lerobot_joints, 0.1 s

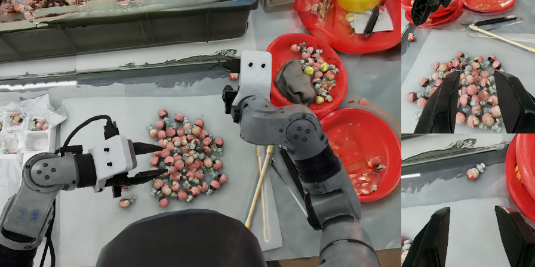R joints -47 -24 6 -8 99 56 -80, 350 -122 79, 65 -4 -76, -21 -97 -13, 40. L joints -31 55 -11 -29 -33 37 -61, 232 43 126, 7 -89 -45, -100 -5 -6, 31. Camera 98 -4 675, 29 -5 -95, -17 -99 0
{"right_j1.pos": -47.2, "right_j2.pos": -23.8, "right_j3.pos": 6.4, "right_j4.pos": -8.4, "right_j5.pos": 99.2, "right_j6.pos": 55.7, "right_j7.pos": -79.6, "right_grip.pos": 49, "left_j1.pos": -31.5, "left_j2.pos": 54.9, "left_j3.pos": -10.5, "left_j4.pos": -28.6, "left_j5.pos": -33.3, "left_j6.pos": 37.0, "left_j7.pos": -61.1, "left_grip.pos": 38}

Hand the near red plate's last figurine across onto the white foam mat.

{"right_j1.pos": -49.9, "right_j2.pos": -18.5, "right_j3.pos": 6.7, "right_j4.pos": -3.6, "right_j5.pos": 92.5, "right_j6.pos": 54.0, "right_j7.pos": -81.5, "right_grip.pos": 49, "left_j1.pos": -28.8, "left_j2.pos": 56.6, "left_j3.pos": -8.5, "left_j4.pos": -26.2, "left_j5.pos": -33.3, "left_j6.pos": 34.4, "left_j7.pos": -63.8, "left_grip.pos": 39}
